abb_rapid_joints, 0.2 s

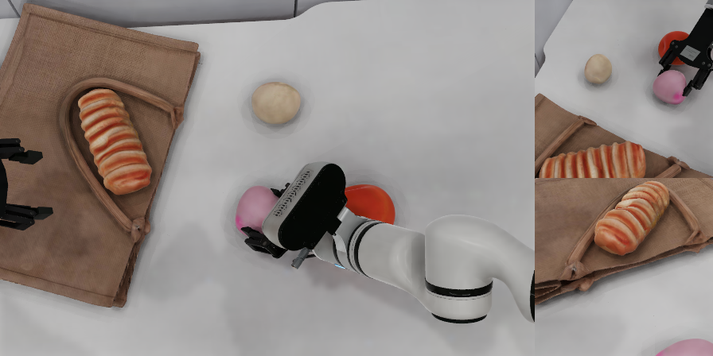R joints 52 98 -162 -73 26 20 46, 394 3 38, 41 49 -77, 77 -64 1, 52. L joints -68 -78 82 -25 -80 -88 128, 411 256 174, 12 -63 -77, -98 -19 0, 59. Camera 159 19 932, 30 -2 -95, -7 -100 0
T_ROB_R: MoveAbsJ [52.1,98.3,-161.8,-72.7,26.5,20.0,46.0], vmax, fine, tool0;
T_ROB_R: g_MoveTo 52.2;
T_ROB_L: MoveAbsJ [-67.5,-77.8,82.0,-25.0,-80.0,-88.3,127.9], vmax, fine, tool0;
T_ROB_L: g_MoveTo 58.8;

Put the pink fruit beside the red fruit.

T_ROB_R: MoveAbsJ [51.5,98.3,-161.7,-72.8,25.9,19.9,45.9], vmax, fine, tool0;
T_ROB_R: g_MoveTo 59.4;
T_ROB_L: g_MoveTo 59.4;
